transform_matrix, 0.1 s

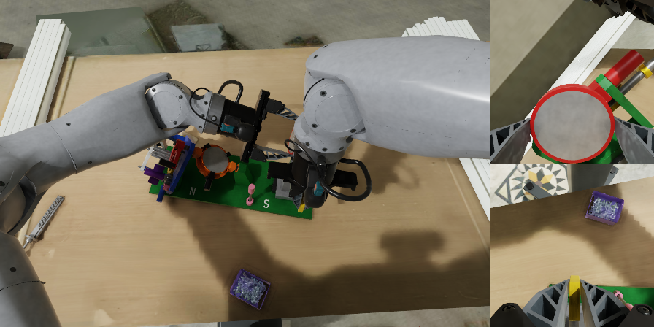R 276 -99 237, -26 6 -97, 21 98 0, 8. L 411 -102 255, -18 -95 -26, -65 31 -69, 65. Camera 101 15 757, 46 -2 -89, -5 -100 0
right matrix: -0.944 0.207 -0.256 0.276 0.199 0.978 0.057 -0.099 0.262 0.003 -0.965 0.237; gripper: 0.008
left matrix: -0.735 -0.654 -0.181 0.411 -0.043 0.311 -0.949 -0.102 0.677 -0.690 -0.257 0.255; gripper: 0.065

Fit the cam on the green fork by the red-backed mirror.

right matrix: -0.944 0.205 -0.257 0.279 0.197 0.979 0.057 -0.100 0.263 0.003 -0.965 0.237; gripper: 0.000
left matrix: -0.735 -0.654 -0.180 0.411 -0.043 0.310 -0.950 -0.102 0.677 -0.690 -0.256 0.255; gripper: 0.025
